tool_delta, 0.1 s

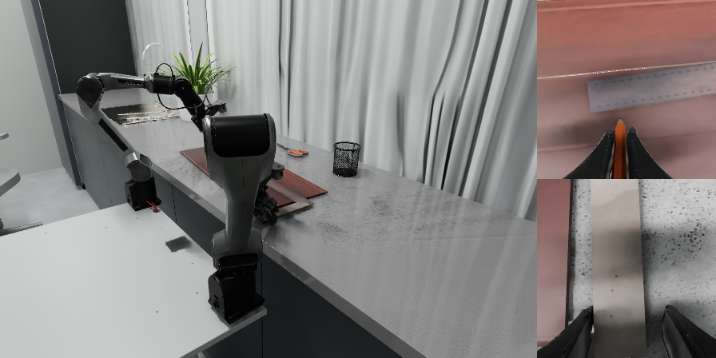R -4 416 739, 40 89 24, 56 -2 -83, 45. L -166 337 1118, 51 83 21, 42 -2 -91, 7. Camera 430, 0 39 92, 100 0 0

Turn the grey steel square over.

R499502501500499505455 L496496507502497501493
